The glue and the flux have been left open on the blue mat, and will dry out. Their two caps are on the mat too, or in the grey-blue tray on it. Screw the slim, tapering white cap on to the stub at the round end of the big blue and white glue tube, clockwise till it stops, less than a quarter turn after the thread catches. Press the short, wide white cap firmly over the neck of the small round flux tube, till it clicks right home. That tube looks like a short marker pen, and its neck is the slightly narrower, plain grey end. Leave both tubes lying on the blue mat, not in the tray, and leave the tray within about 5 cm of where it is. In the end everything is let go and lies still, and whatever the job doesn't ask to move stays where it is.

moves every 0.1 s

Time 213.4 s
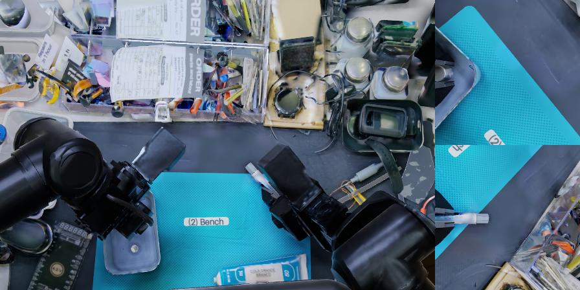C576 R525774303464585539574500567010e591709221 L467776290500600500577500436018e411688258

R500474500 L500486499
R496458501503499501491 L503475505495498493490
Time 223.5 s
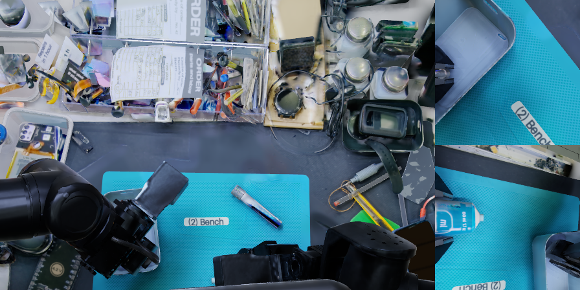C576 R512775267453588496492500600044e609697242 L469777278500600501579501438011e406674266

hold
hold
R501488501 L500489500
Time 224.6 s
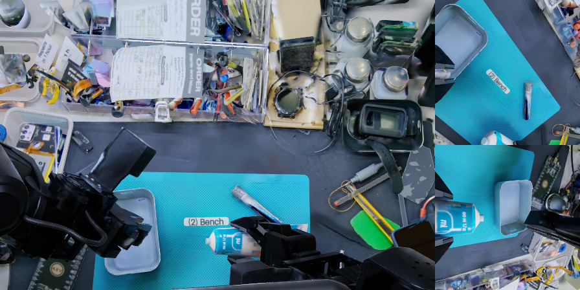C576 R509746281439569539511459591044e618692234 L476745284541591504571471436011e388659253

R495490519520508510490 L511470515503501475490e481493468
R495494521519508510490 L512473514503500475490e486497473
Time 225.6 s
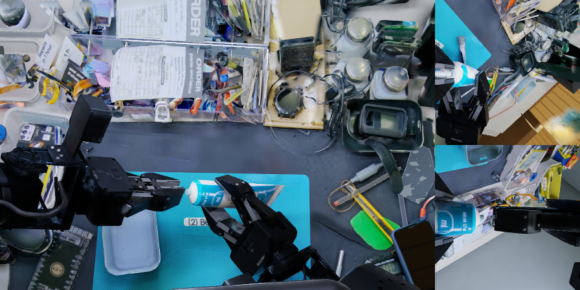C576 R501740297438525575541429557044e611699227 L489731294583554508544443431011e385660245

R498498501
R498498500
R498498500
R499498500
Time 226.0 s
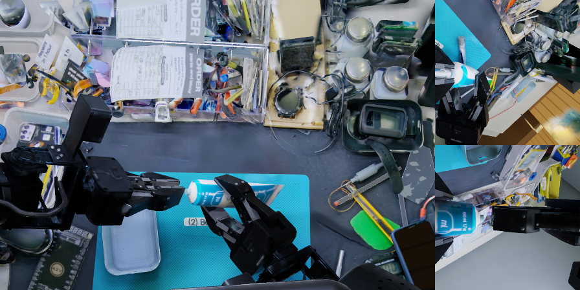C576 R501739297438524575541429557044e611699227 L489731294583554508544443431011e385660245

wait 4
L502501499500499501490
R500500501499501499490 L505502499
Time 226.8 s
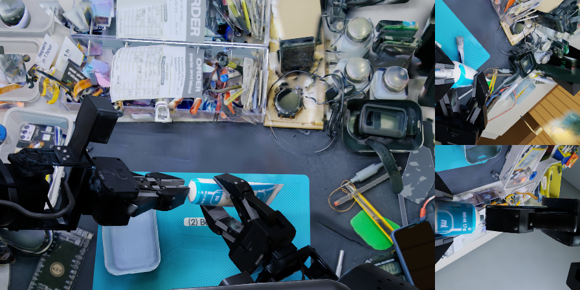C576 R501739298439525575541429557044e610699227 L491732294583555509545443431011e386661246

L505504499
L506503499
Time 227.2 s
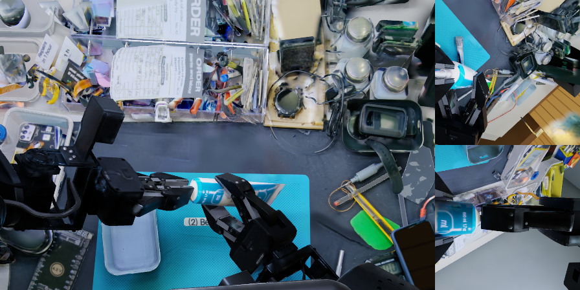C576 R502739298439525575541429557044e610699227 L492733295583556509546443431011e386662247

L502500499
L502500499
L502499498
L501499498
L501499499
L501499499
L501499499
L501499499
L501499499
L501499499
L501499499
R499499499495496500490 L505501499506504500490
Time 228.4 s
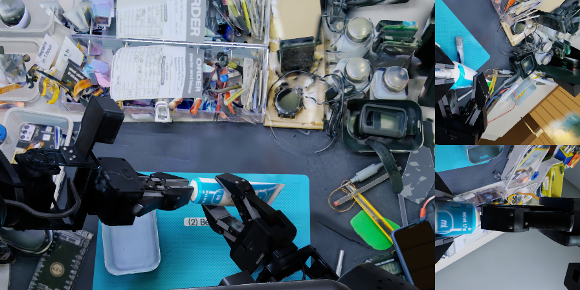C576 R502740298438527574540430559044e611698227 L492734295582556509545445430011e387662247

R499499499490492499490 L508504499511508501490
R499496500485488499490 L508500500516511500490
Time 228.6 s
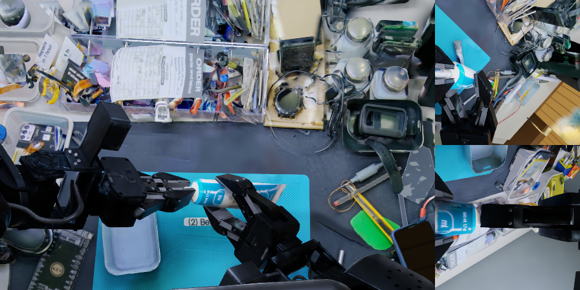C576 R502741297435536567534436569044e613697230 L493735295582557509541453422011e387663247

R497494500480485499490 L506497500521514500490
R496492500479485500490 L505495500523515500490
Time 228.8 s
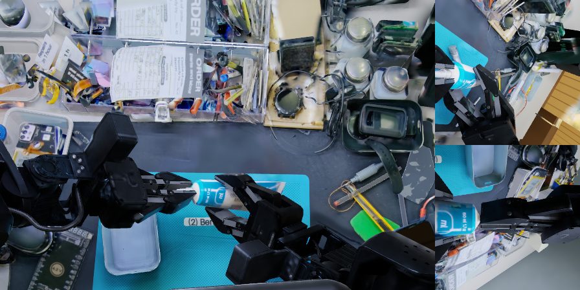C576 R502742297429548552525448582044e615694234 L493736295582557509533467411011e387663247

R496491501480485500490 L505494500522515500490
R496491500480484500490 L504495500522515500490
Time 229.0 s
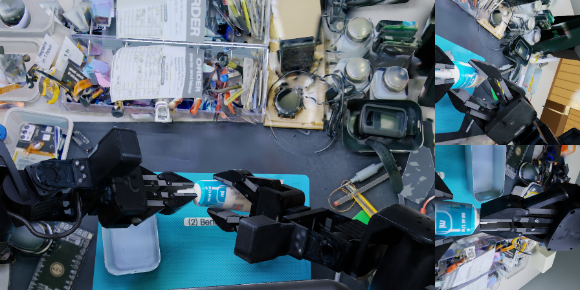C576 R502742296425556535515462591044e616692238 L494735294582556509522483404011e387663247

R496491501479484500490 L504495501523515501490
R496492502479485500490 L502497501523515501490
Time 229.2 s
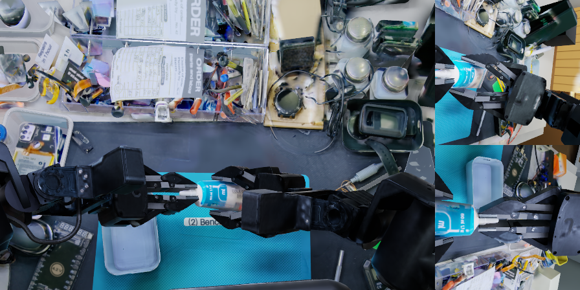C576 R502742295423562516503479598044e616691244 L494735294583556509510500401011e387663246

R495492503479486500490 L501497503523514501490
R496493504479485500490 L499499503522514502490
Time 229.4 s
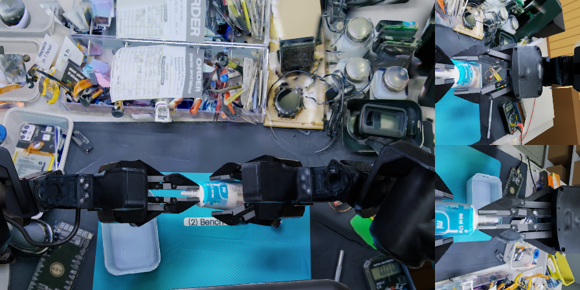C576 R502742295423564497492496600044e613691250 L495734294583555509499517402011e386663246

R496493505479485500490 L499499503522514502490
R495494505479486499490 L499500503523514502490e500505497
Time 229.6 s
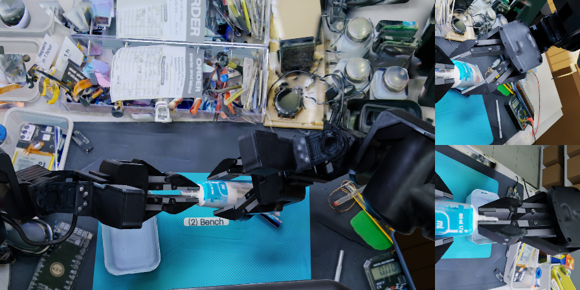C576 R502741295425563478481512597044e609691256 L494734294583555509487534407011e386663246

R496495505478486499490 L499501502523514502490e501506497
R496495504478485499490 L500501501522514501490
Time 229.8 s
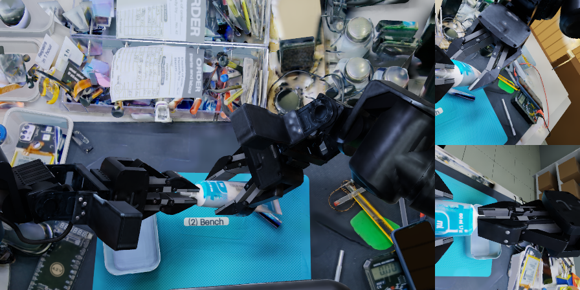C576 R502741294430558459470529591044e603691263 L494734295583555509477549416011e387664246

R496495505478486499490 L500501502522514502490
R496496505482489499490 L500501502518511502490
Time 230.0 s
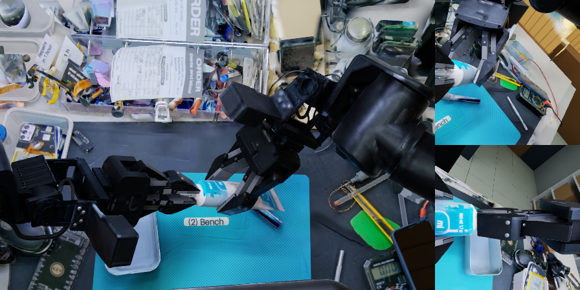C576 R502741294436552443462543582044e597691268 L494734295583555510468561428012e387665246

R496496506486491499490 L500500502514509501490
R496496504493496500490 L496497500507505500490
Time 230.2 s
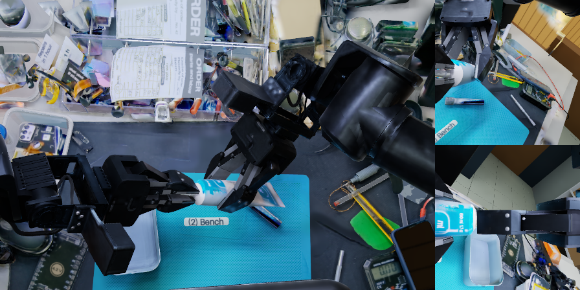C576 R502741294440547435458550575044e592691272 L494734295583555510464567435011e387664246

R496497504 L491494500
R499498503 L494495499
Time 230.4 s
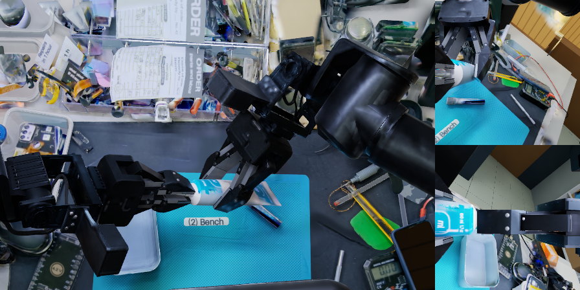C576 R500740294440546434456550575044e591690272 L493733295584554509464567435011e386663246

R502500504 L497498500
R503501504
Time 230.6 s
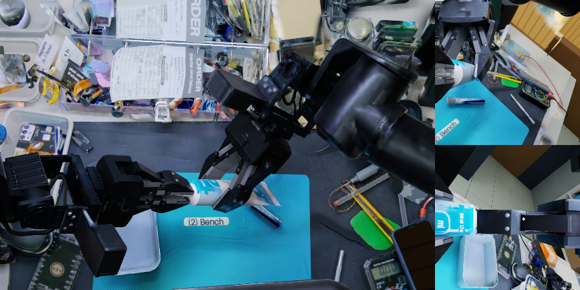C576 R500739294440546434456550575044e591690272 L492733295584554509464567436011e386663245

R503501504
R503501504
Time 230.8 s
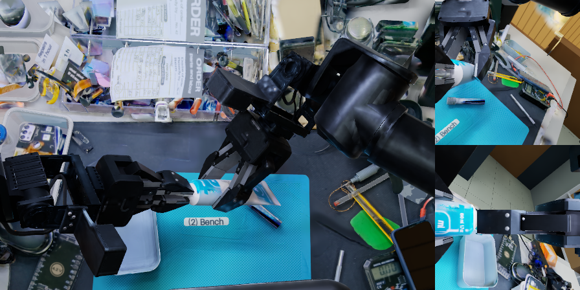C576 R500739294440546434457550575044e591690273 L492733295584554509464567436011e386663245

R503501504
R502502503
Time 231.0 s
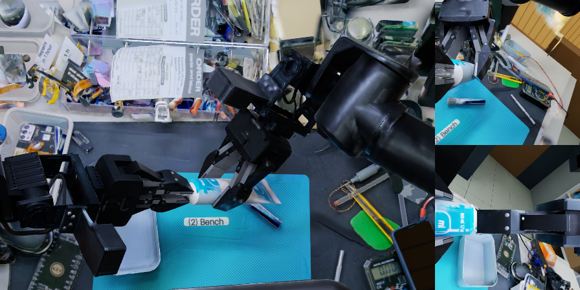C576 R500739294440546435457550575044e591690273 L492732295584554509464567436011e386663245

R502502502
R502502502
R502503502
R502503501
R502502501
R502502501
R502503501
R502503501
R502503501
R501501500 L500499499500500500516
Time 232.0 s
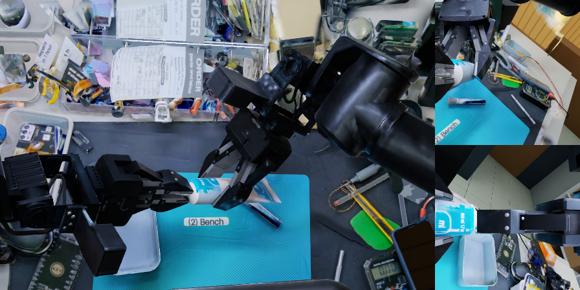C576 R500739295440546435457550575044e591690273 L492732295583554510464567436012e386663245

R499499500500499500490 L501499498500500500516
R499498499 L501499499500500500513
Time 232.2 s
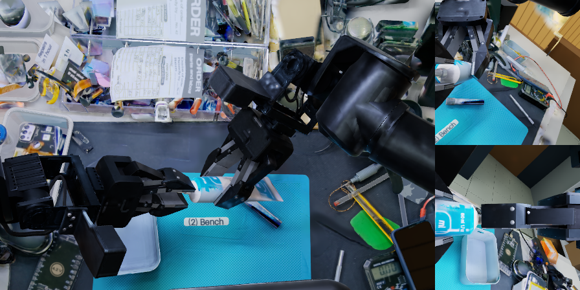C576 R501739295440546435458551575044e591690273 L493732294584554509464567436024e386663245

R497497498
R502506493502499500490 L493497500
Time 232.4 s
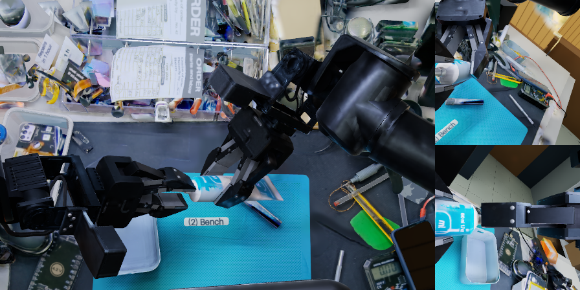C576 R501740295440547436458550576044e592690273 L492732294584554509464567436026e386663245

R508514489503499499490 L487493500
R507522476509500494490 L483490501
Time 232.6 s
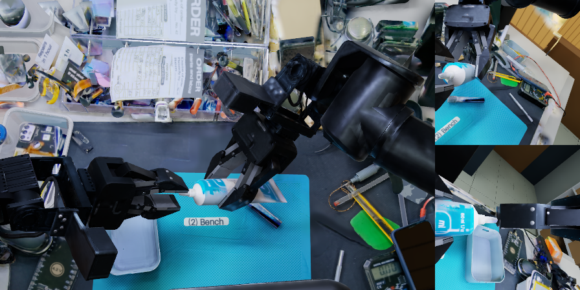C576 R503743294441552439460547579044e594690271 L489730293584554509463567435026e384661243

R501526467517501490490 L482489501
R498523457520499490490 L482489501
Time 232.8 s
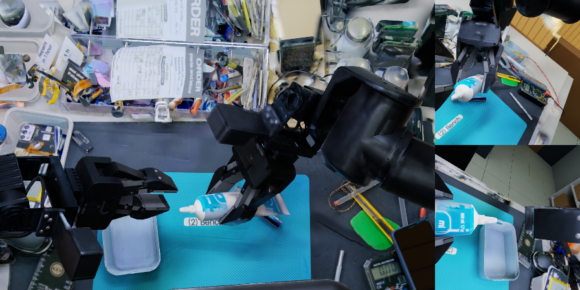C576 R503749289444566449465537586044e598691267 L486728293584554509463567435026e383659241

R500522454520499490490 L484489501
R503523452520499491490 L484489501501500500509
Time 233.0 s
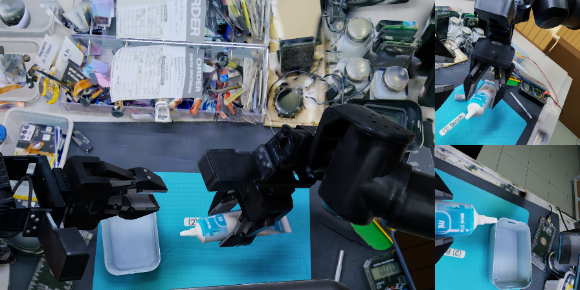C576 R504754282449578463469524592044e602692263 L483726293584554509463567436028e382657238

R505525452521499492490 L483489501501500500509
R507532454519499494490 L479488501500499500516
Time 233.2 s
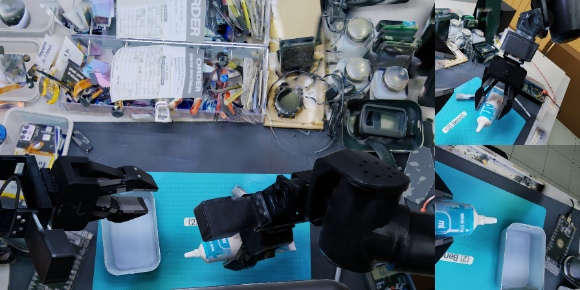C576 R506760276454586478471508595044e605693259 L479723292584554508463568436036e381655236

R508537456516498496490 L477487501500499501511
R507536468507498498490 L481490502501499501507
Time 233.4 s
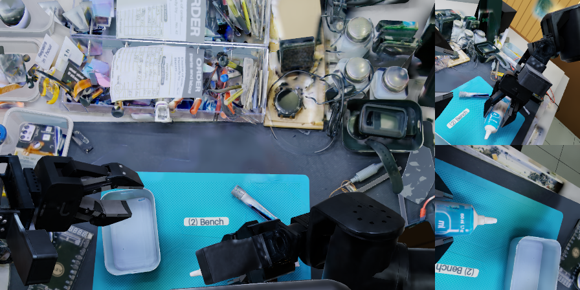C576 R508767270456589488470498595044e606694254 L475720291584554509463567436044e379652233

R502530477 L487492503
R501521492 L492496502
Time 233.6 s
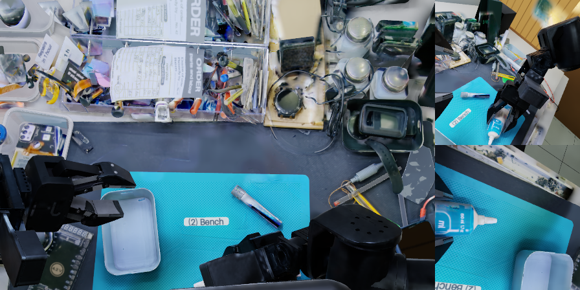C576 R509773268456589488470498595044e606695252 L473719291584554509463568436045e379651232

R498512493 L494498503
R496504494498499501521 L497500503
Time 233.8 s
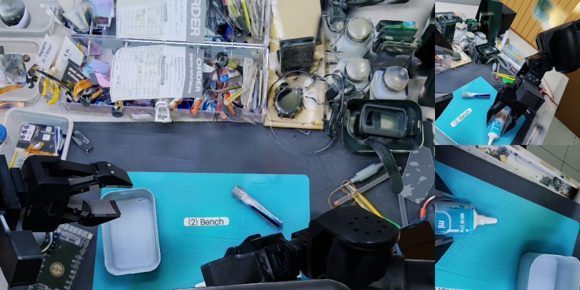C576 R509775268457589487470499595045e606695252 L472719291584554509463568436045e379651231

R496500494498499501521 L498500503
R496500494499499501518 L498501502
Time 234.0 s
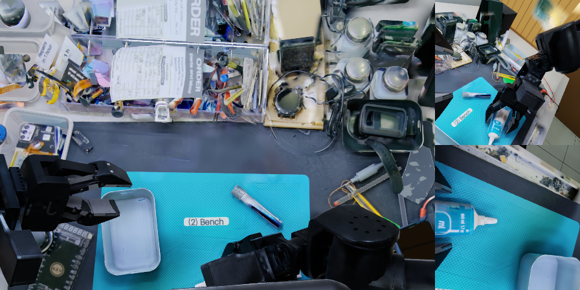C576 R509775268456589487470499595060e606696252 L472719291584554509463568436045e379651231

R496499494499499501506 L499501502
R496499494 L499500502
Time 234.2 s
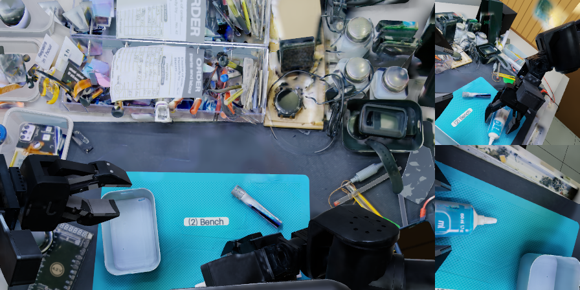C576 R509775268456589487470499595063e606696252 L472719291584554509463568436045e379651231

R496499494 L499500502
R498500495
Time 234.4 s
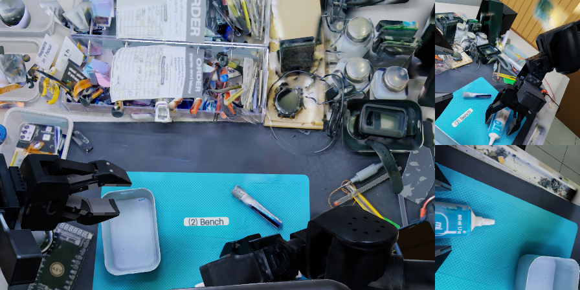C576 R508775267456589486469499595064e606696252 L472719292584554509463568436045e379651231

R499500497
R499500498
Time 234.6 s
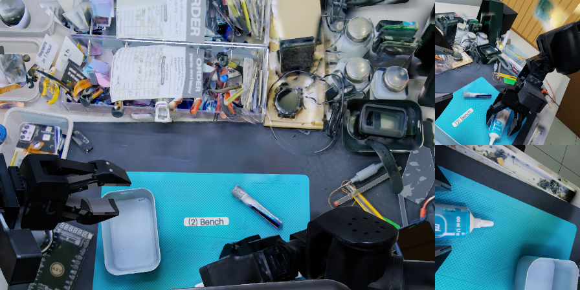C576 R508775267456589486469500595064e606696252 L472719292584554509463568436045e379651231

hold
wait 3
R500488500
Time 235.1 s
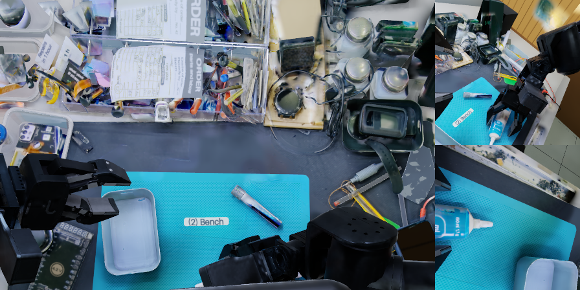C576 R508774266456589485469500595064e606696252 L472719292584554509464568436045e379651231

R500476500
R500461503
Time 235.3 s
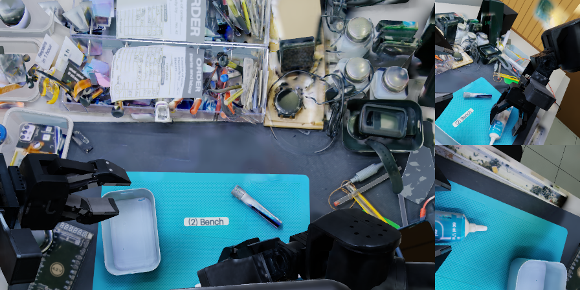C576 R508769265456589485469501595064e607695252 L472719292584554509464568436045e379651231

R501451505
R499458506
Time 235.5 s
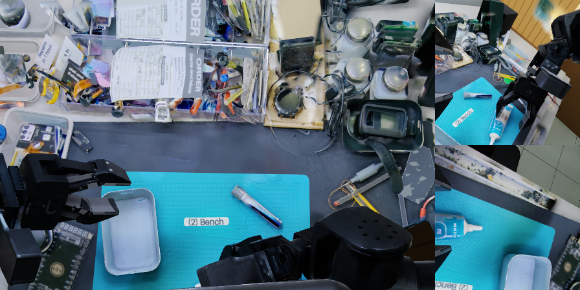C576 R508759265456589485469501595064e608693254 L472719292584554509464568436045e379651231

R500470506
R501486505
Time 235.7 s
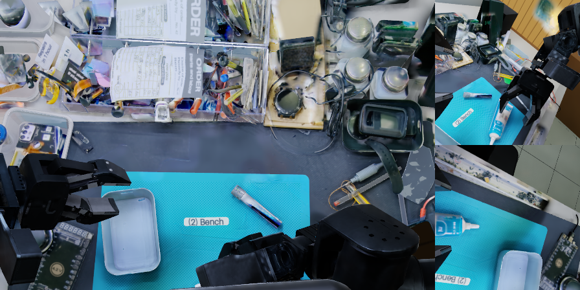C576 R508754265456588485469500595064e608692255 L472719292584554509464568436045e379651231

R501495505
R502500504
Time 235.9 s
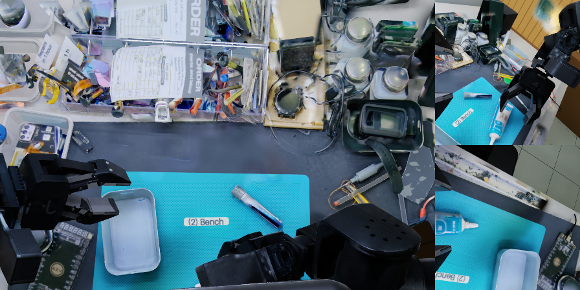C576 R508754265456588485468500595064e608692255 L472719292584554509464568436045e379651231

R502500504
R501499504
R501499504
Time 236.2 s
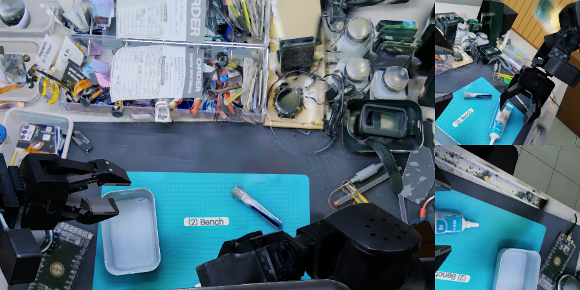C576 R508754266456588485469500595064e608692255 L472719292584554509464568436045e379651231

R501500502
hold
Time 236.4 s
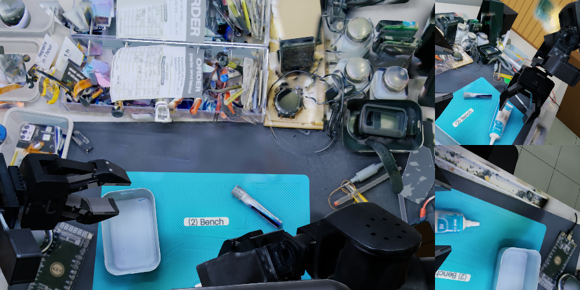C576 R508754266456589486469500595064e608692255 L472719292584554509464568436045e379651231

hold
hold
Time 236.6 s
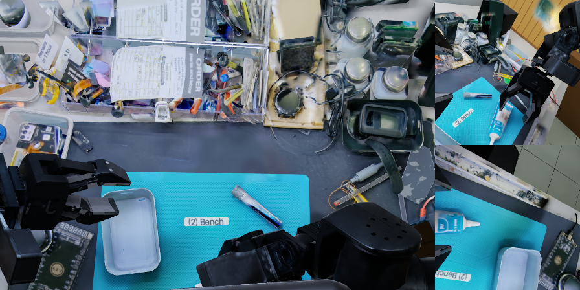C576 R508754266456589486469500595064e608692255 L472719292584554509464568436045e379651231

hold
hold
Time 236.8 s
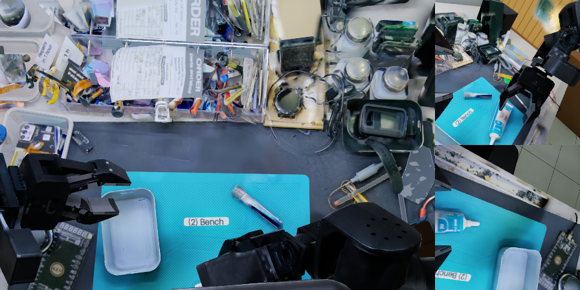C576 R508754266456589486469500595064e608692255 L472719292584554509464568436045e379651231

hold
hold
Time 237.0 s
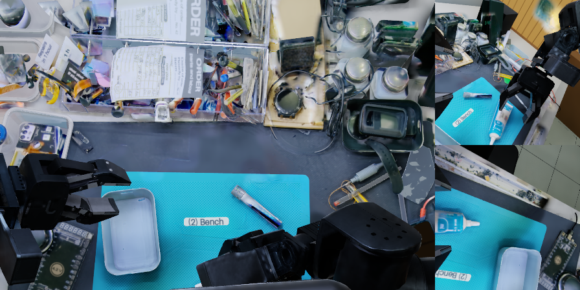C576 R508754266456589486469500595064e608692255 L472719292584554509464568436045e379651231

hold
hold
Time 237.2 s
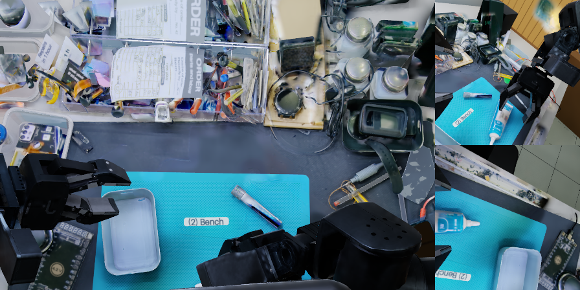C576 R508754266456589486469500595064e608692255 L472719292584554509464568436045e379651231

hold
hold
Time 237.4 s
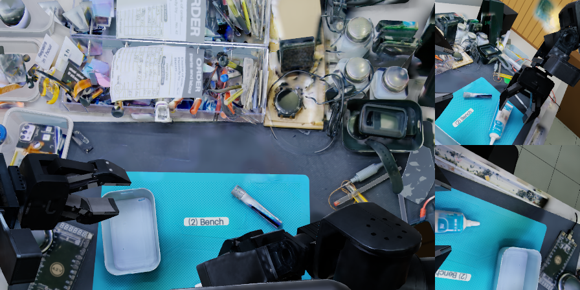C576 R508754266456589486469500595064e608692255 L472719292584554509464568436045e379651231

done
